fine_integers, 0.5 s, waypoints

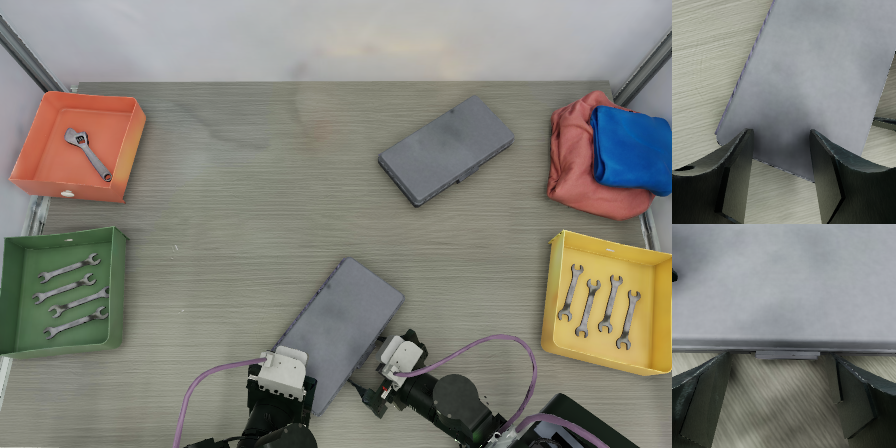R 225 -57 18, 54 77 -34, 82 -58 -1, 76. L 198 65 57, 81 -23 -54, -26 -97 3, 45. Camera 135 -7 863, 37 1 -93, 1 -100 0
22479,-5691,1840,-19692,-10140,-13693,7576,19780,6492,5724,26140,-3218,14186,4545

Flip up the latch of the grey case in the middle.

23085,-5500,1383,-19943,-10111,-13684,3600,19231,6921,4573,26560,-3495,13518,4440
